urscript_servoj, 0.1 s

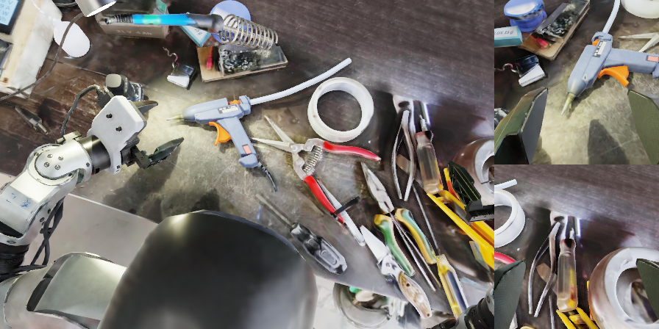R joints -30 -45 -30 -21 -8 76 80, 306 -265 128, 71 36 -61, 41 -91 -5, 82. L joints 21 52 38 -50 -54 49 -24, 221 180 84, 71 -47 -52, -57 -82 -2, 63. Camera 110 8 653, 16 6 -98, 34 -94 0
servoj([-0.5238, -0.7901, -0.5218, -0.3663, -0.1462, 1.3337, 1.3884]) # right
rq_move(0) # right
servoj([0.3685, 0.9140, 0.6681, -0.8703, -0.9389, 0.8505, -0.4267]) # left
rq_move(58) # left

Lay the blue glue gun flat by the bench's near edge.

servoj([0.1952, 1.1420, 0.5562, -0.8060, -1.1304, 0.9568, -0.2963]) # left
rq_move(55) # left
